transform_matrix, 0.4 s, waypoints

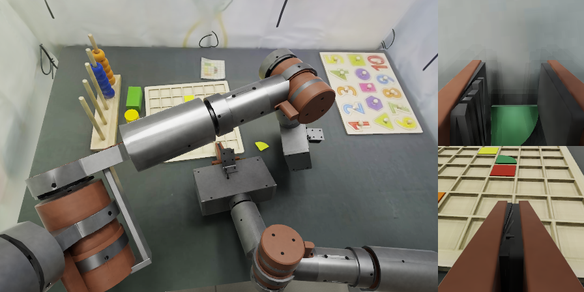R 470 91 28, 92 16 -37, 17 -99 0, 0. L 461 -93 30, -3 -43 -90, -100 7 0, 24. Camera 205 163 564, 46 -12 -88, -8 -99 9
right matrix: 0.364 0.168 0.916 0.470 0.064 -0.986 0.155 0.091 0.929 0.002 -0.370 0.028; gripper: 0.000
left matrix: -0.062 -0.998 -0.032 0.461 -0.899 0.069 -0.432 -0.093 0.434 0.002 -0.901 0.030; gripper: 0.024

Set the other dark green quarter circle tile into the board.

right matrix: 0.376 0.167 0.911 0.469 0.070 -0.986 0.152 0.090 0.924 0.007 -0.382 0.026
left matrix: 0.194 -0.977 0.091 0.472 -0.878 -0.215 -0.427 -0.076 0.436 0.003 -0.900 0.067; gripper: 0.020
